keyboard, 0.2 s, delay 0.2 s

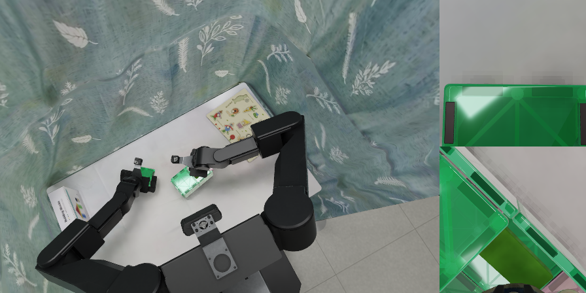R -100 1190 281, -26 96 3, 8 -1 100, 9. L -325 1275 265, 10 86 50, 98 1 -20, 99. Camera 1291, 0 96 30, 100 0 0

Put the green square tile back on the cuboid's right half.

R> a1 f4 w1 x4
